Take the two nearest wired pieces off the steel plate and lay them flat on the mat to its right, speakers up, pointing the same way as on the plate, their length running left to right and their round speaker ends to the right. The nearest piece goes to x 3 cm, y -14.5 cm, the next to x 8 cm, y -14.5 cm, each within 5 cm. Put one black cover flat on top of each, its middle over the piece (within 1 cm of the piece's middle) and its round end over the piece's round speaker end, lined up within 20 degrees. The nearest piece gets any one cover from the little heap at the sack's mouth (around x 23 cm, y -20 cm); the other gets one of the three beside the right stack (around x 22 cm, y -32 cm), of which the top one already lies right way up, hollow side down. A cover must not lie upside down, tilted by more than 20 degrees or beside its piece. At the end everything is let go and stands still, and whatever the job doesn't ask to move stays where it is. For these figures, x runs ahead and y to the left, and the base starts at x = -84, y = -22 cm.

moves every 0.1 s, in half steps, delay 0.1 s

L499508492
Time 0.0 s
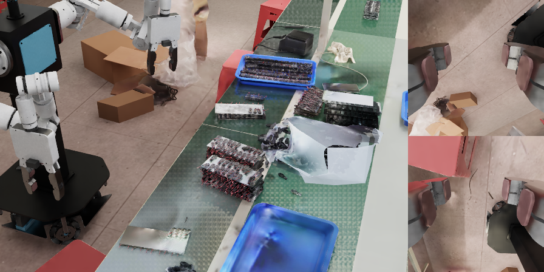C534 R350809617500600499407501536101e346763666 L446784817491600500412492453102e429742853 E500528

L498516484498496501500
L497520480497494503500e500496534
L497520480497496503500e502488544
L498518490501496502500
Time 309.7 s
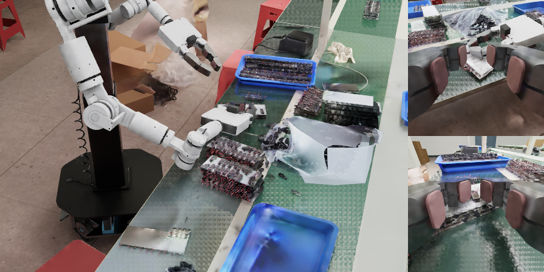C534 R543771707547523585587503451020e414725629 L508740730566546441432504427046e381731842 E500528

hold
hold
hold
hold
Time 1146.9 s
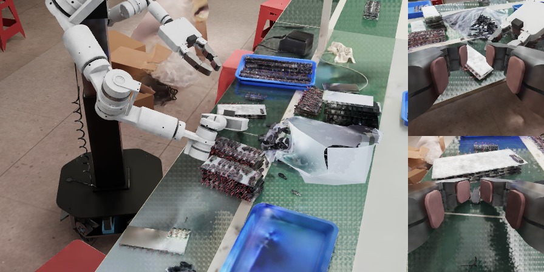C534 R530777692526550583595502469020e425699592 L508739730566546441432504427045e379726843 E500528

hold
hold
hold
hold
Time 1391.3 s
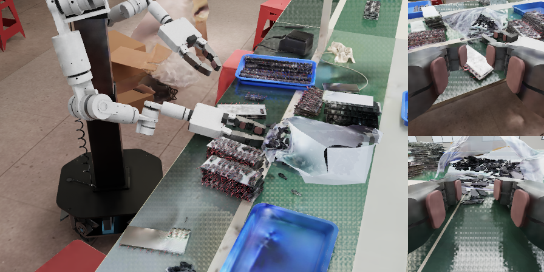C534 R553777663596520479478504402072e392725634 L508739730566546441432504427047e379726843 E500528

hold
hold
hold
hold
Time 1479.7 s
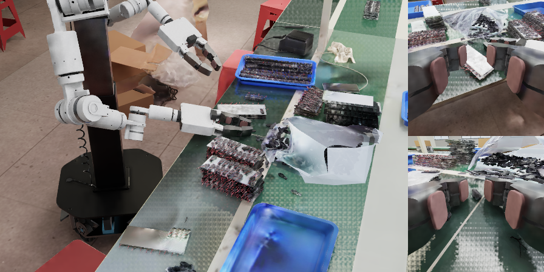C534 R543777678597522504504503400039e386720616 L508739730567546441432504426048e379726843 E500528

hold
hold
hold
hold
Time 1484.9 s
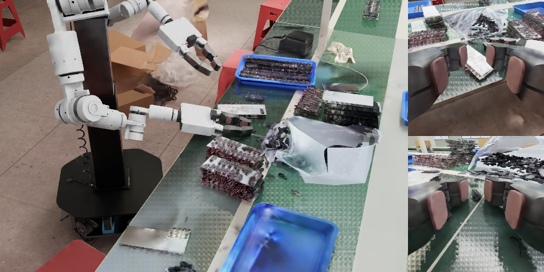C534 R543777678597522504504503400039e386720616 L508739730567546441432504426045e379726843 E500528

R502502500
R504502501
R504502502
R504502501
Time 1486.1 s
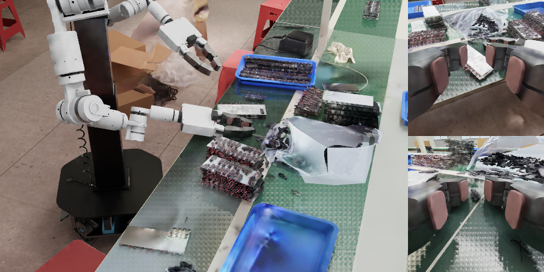C534 R544778677597522504503503400039e386720617 L508739730567546441432504426045e379726843 E500528

hold
hold
hold
hold
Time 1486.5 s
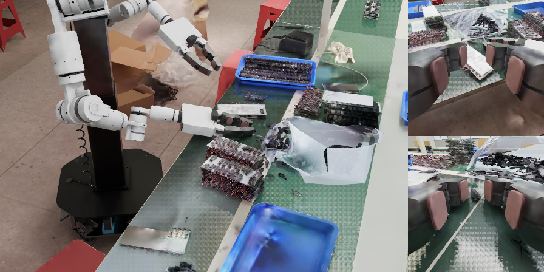C534 R544778677597522504503503400039e386720617 L508739730567546441432504426046e379726843 E500528

hold
hold
hold
hold
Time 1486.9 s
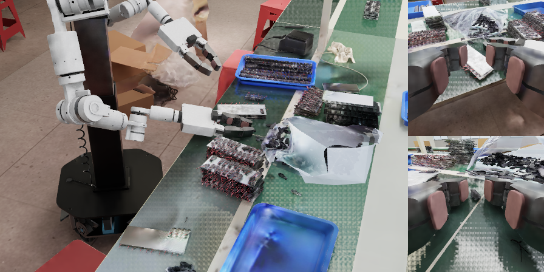C534 R544778677597522504503503400039e386720617 L508739730567546441432504426046e379726843 E500528

hold
hold
hold
hold
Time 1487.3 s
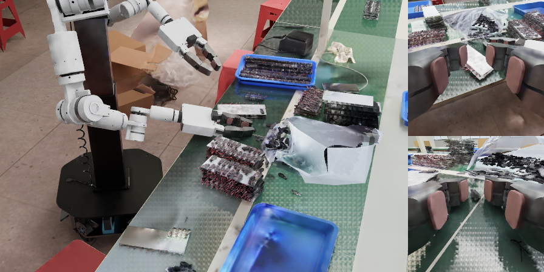C534 R544778677597522504503503400039e387720617 L508739730567546441432504426046e379726843 E500528

hold
hold
hold
hold
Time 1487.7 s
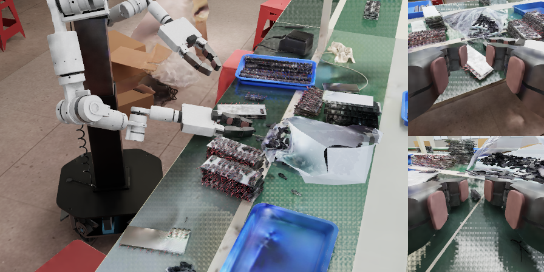C534 R544778677597522504503503400039e387720617 L508739730567546441432504426046e379726843 E500528

hold
hold
hold
hold
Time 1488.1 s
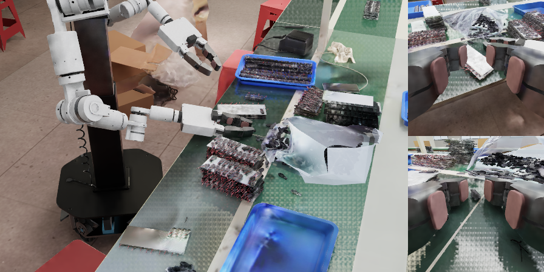C534 R544778677597522504503503400039e387720617 L508739730567546441432504426047e379726843 E500528

hold
hold
hold
hold
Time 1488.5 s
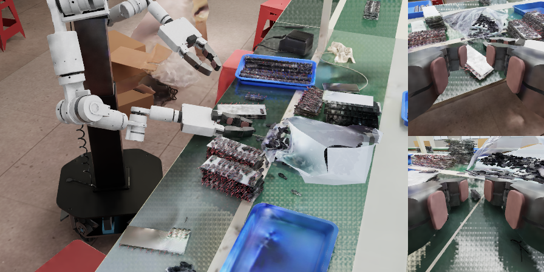C534 R544778677597522504503503400039e387720617 L508739730567546441432504426047e379726843 E500528

hold
hold
hold
hold
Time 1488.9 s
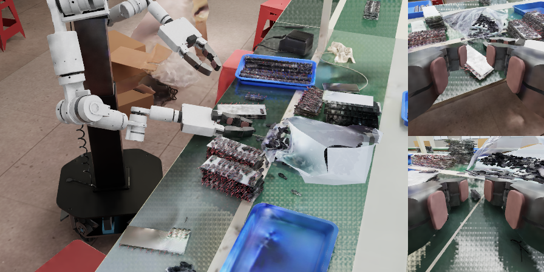C534 R544778677597522504503503400039e387720617 L508739730567546441432504426047e379726843 E500528

hold
hold
hold
hold
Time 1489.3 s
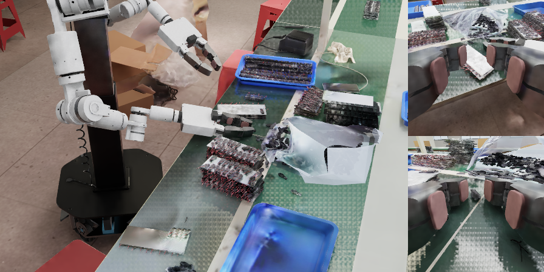C534 R544778677597522504503503400039e387720617 L508739730567546441432504426048e379726843 E500528

hold
hold
hold
hold
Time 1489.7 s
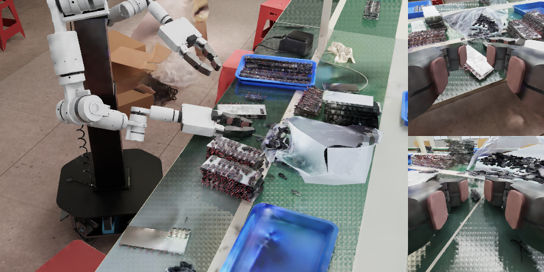C534 R544778677597522504503503400039e387720617 L508739730567546441432504426048e379726843 E500528

hold
hold
hold
hold
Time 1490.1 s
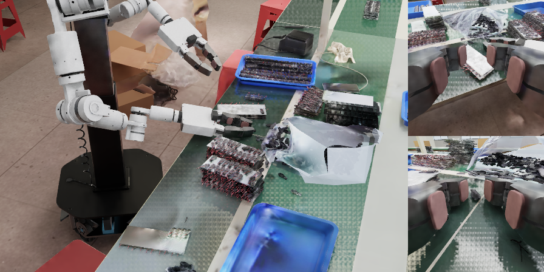C534 R544778677597522504503503400039e387720617 L508739730567546441432504426048e379726843 E500528

hold
hold
hold
hold
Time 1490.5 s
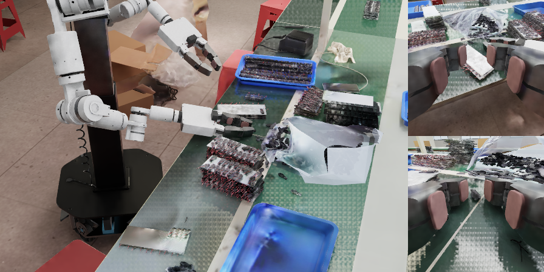C534 R544778677597522504503503400039e387720617 L508739730567546441432504426048e379726843 E500528

hold
hold
hold
hold
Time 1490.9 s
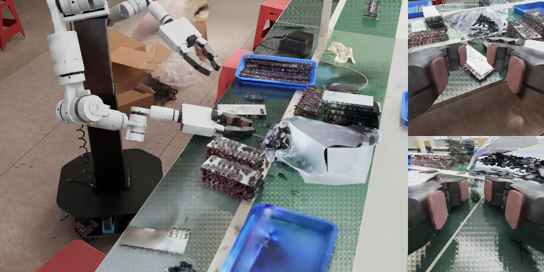C534 R544778677597522504503503400039e387720617 L508739730567546441432504426047e379726843 E500528

hold
hold
hold
hold
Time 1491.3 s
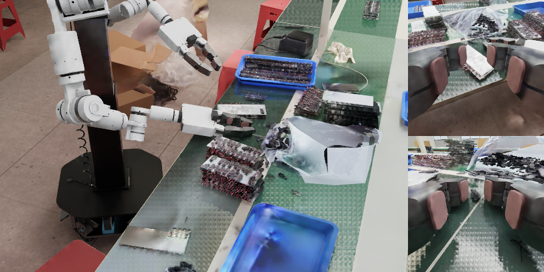C534 R544778677597522504503503400039e387720617 L508739730567546441432504426047e379726843 E500528

hold
hold
hold
hold
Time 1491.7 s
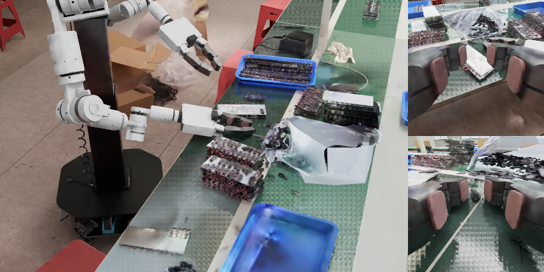C534 R544778677597522504503503400039e387720617 L508739730567546441432504426047e379726843 E500528

hold
hold
hold
hold
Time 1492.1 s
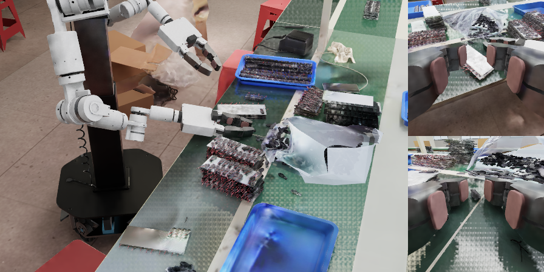C534 R544778677597522504503503400039e387720617 L508739730567546441432504426046e379726843 E500528

hold
hold
hold
hold
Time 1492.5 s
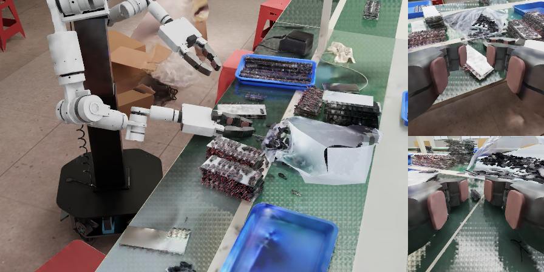C534 R544778677597522504503503400039e387720617 L508739730567546441432504426046e379726843 E500528

hold
hold
hold
hold
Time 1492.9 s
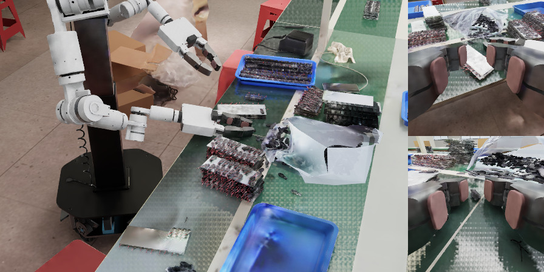C534 R544778677597522504503503400039e387720617 L508739730567546441432504426046e379726843 E500528

hold
hold
hold
hold
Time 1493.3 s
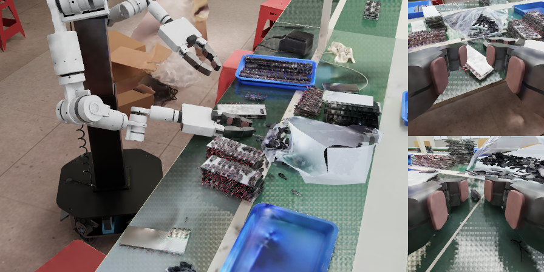C534 R544778677597522504503503400039e387720617 L508739730567546441432504426046e379726843 E500528

hold
hold
hold
hold
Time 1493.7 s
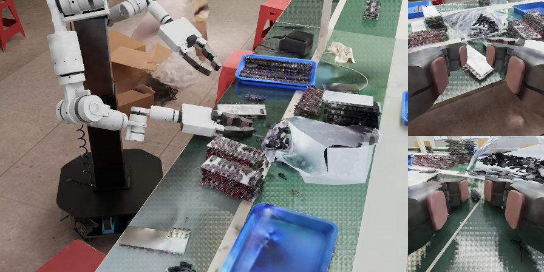C534 R544778677597522504503503400039e387720617 L508739730567546441432504426045e379726843 E500528

hold
hold
hold
hold
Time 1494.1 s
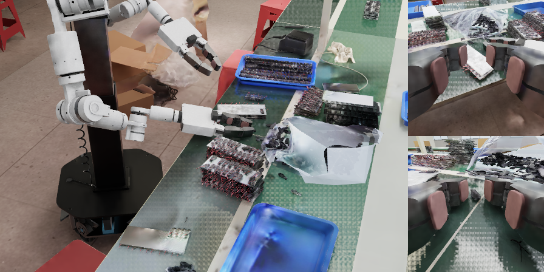C534 R544778677597522504503503400039e387720617 L508739730567546441432504426045e379726843 E500528

hold
hold
R500500500500500500481
R500500500500500500481
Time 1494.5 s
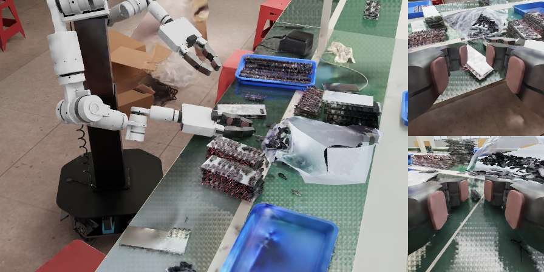C534 R544778677597522504503503400031e387720617 L508739730567546441432504426045e379726843 E500528

hold
hold
hold
hold
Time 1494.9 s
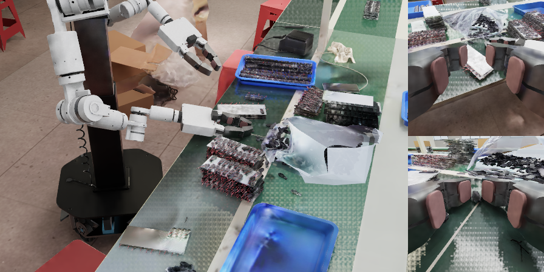C534 R544778677597522504503503400019e387720617 L508739730567546441432504426045e379726843 E500528

hold
hold
hold
hold
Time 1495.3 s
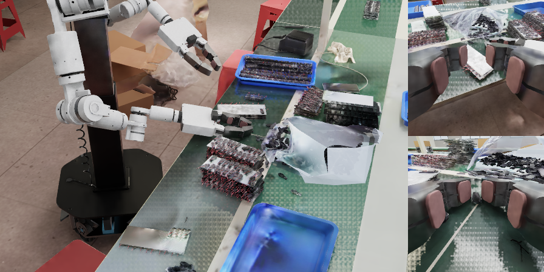C534 R544778677597522504503503400020e387720617 L508739730567546441432504426045e379726843 E500528

hold
hold
hold
hold
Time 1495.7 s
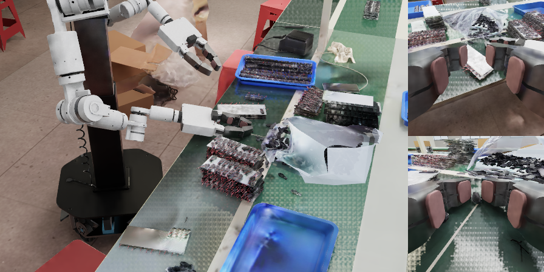C534 R544778677597522504503503400020e387720617 L508739730567546441432504426046e379726843 E500528

hold
hold
hold
hold
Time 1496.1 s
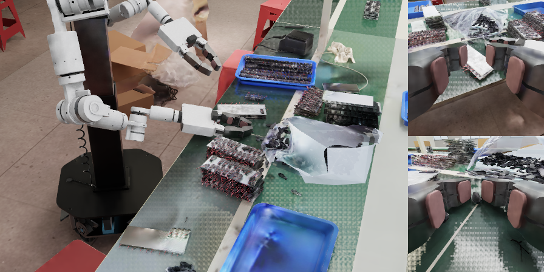C534 R544778677597522504503503400020e387720617 L508739730567546441432504426046e379726843 E500528

hold
hold
hold
hold
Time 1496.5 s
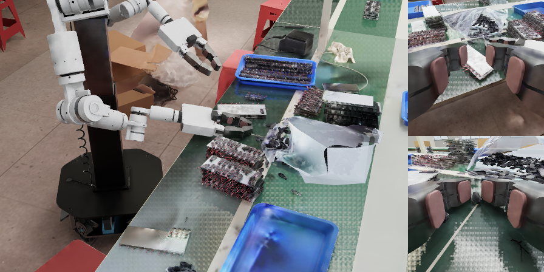C534 R544778677597522504503503400020e387720617 L508739730567546441432504426046e379726843 E500528

hold
hold
hold
hold
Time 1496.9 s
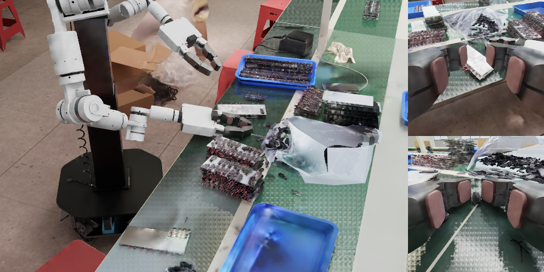C534 R544778677597522504503503400020e387720617 L508739730567546441432504426047e379726843 E500528

hold
hold
hold
hold
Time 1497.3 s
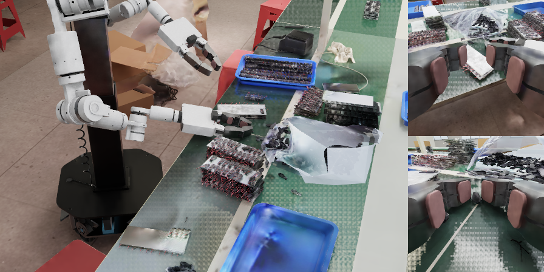C534 R544778677597522504503503400020e387720617 L508739730567546441432504426047e379726843 E500528

hold
hold
hold
hold
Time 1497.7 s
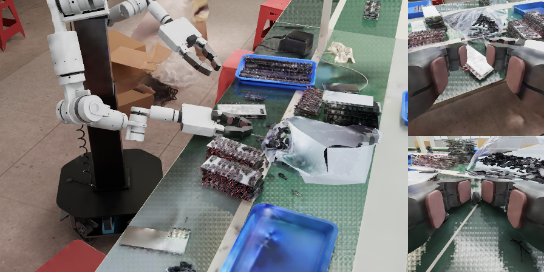C534 R544778677597522504503503400020e387720617 L508739730567546441432504426047e379726843 E500528

hold
hold
hold
hold
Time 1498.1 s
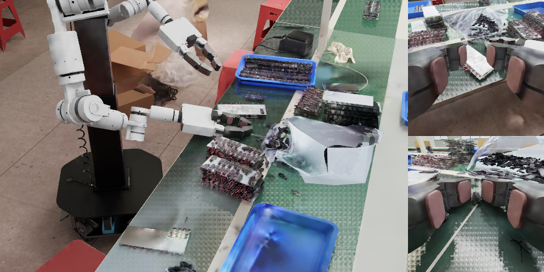C534 R544778677597522504503503400020e387720617 L508739730567546441432504426047e379726843 E500528

hold
hold
hold
hold
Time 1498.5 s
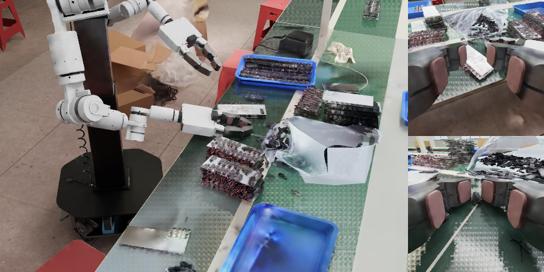C534 R544778677597522504503503400020e387720617 L508739730567546441432504426048e379726843 E500528

hold
hold
hold
hold
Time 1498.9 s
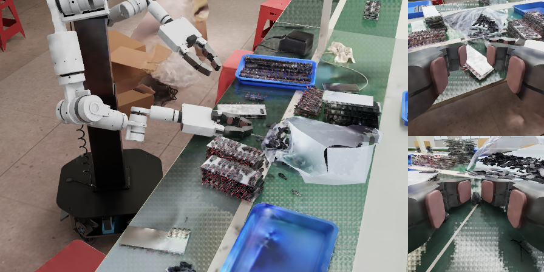C534 R544778677597522504503503400020e387720617 L508739730567546441432504426048e379726843 E500528

hold
hold
hold
hold
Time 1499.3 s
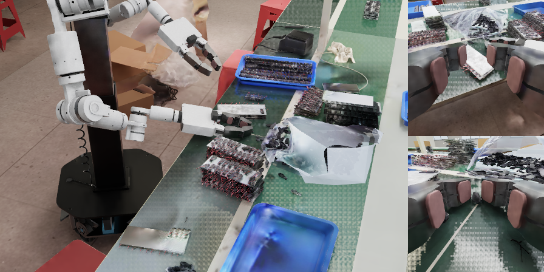C534 R544778677597522504503503400020e387720617 L508739730567546441432504426048e379726843 E500528

hold
hold
hold
hold
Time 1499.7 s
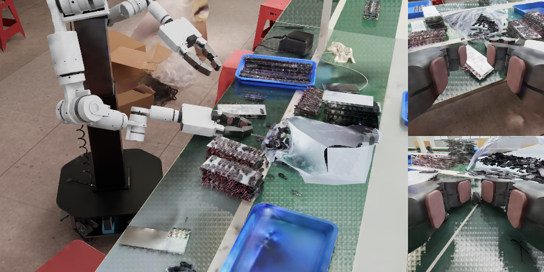C534 R544778677597522504503503400020e387720617 L508739730567546441432504426047e379726843 E500528

hold
hold
hold
hold
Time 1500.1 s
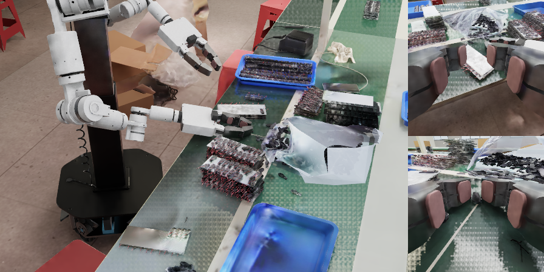C534 R544778677597522504503503400020e387720617 L508739730567546441432504426047e379726843 E500528

hold
hold
hold
hold
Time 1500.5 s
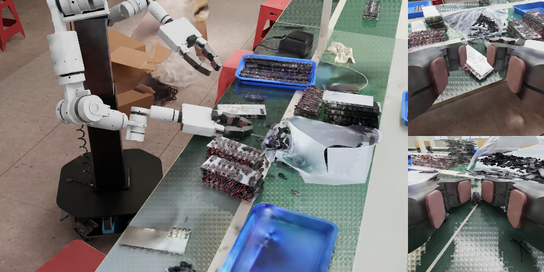C534 R544778677597522504503503400020e387720617 L508739730567546441432504426047e379726843 E500528

hold
hold
hold
hold
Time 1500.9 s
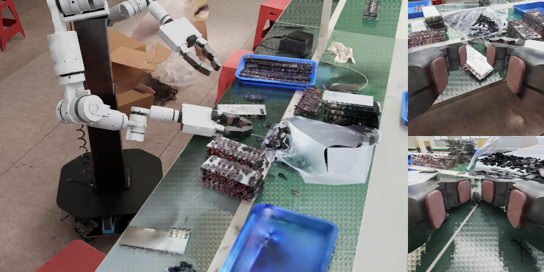C534 R544778677597522504503503400020e387720617 L508739730567546441432504426046e379726843 E500528

hold
hold
hold
hold
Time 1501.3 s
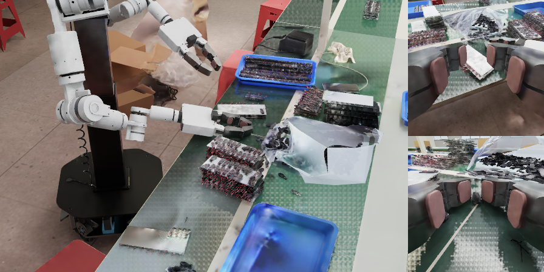C534 R544778677597522504503503400020e387720617 L508739730567546441432504426046e379726843 E500528

hold
hold
hold
hold
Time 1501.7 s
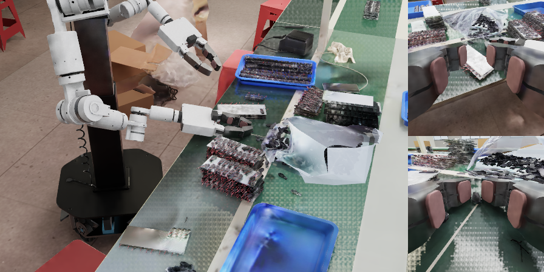C534 R544778677597522504503503400020e387720617 L508739730567546441432504426046e379726843 E500528

hold
hold
hold
hold
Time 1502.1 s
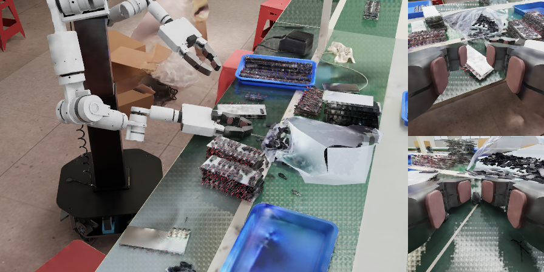C534 R544778677597522504503503400020e387720617 L508739730567546441432504426046e379726843 E500528

hold
hold
hold
hold
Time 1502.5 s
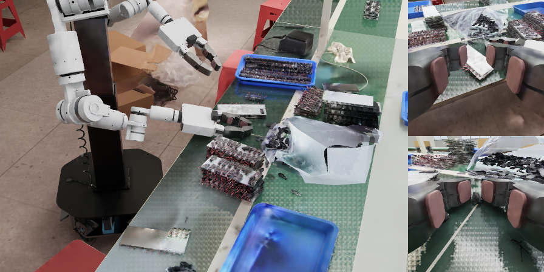C534 R544778677597522504503503400020e387720617 L508739730567546441432504426045e379726843 E500528

hold
hold
hold
hold
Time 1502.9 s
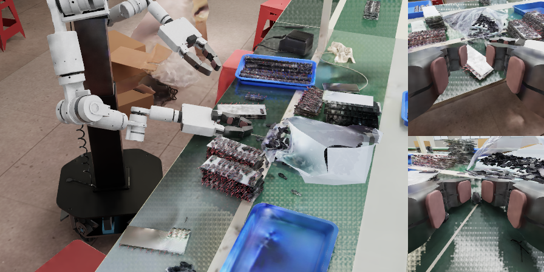C534 R544778677597522504503503400020e387720617 L508739730567546441432504426045e379726843 E500528

hold
hold
hold
hold
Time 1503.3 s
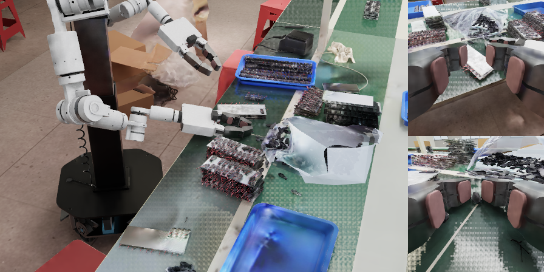C534 R544778677597522504503503400020e387720617 L508739730567546441432504426045e379726843 E500528

hold
hold
hold
hold
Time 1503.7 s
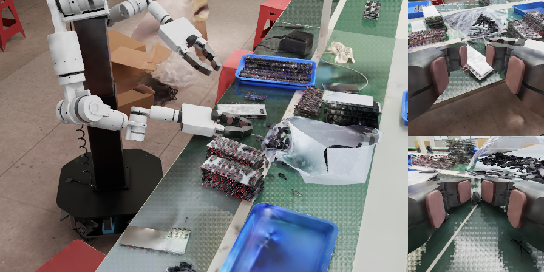C534 R544778677597522504503503400020e387720617 L508739730567546441432504426045e379726843 E500528

hold
hold
hold
hold
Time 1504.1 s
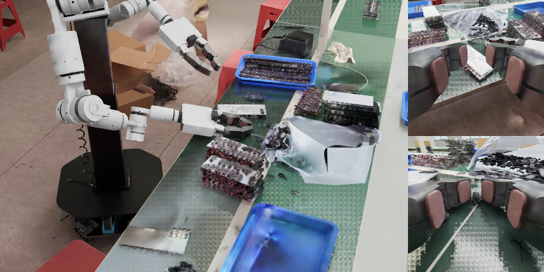C534 R544778677597522504503503400020e387720617 L508739730567546441432504426045e379726843 E500528

hold
hold
hold
hold
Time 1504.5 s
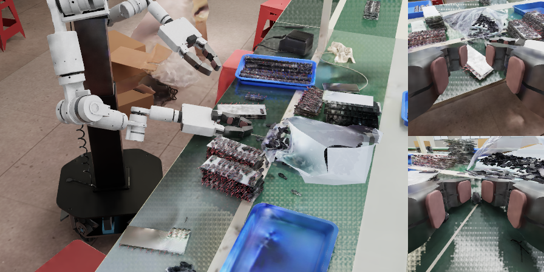C534 R544778677597522504503503400020e387720617 L508739730567546441432504426046e379726843 E500528

hold
hold
hold
hold
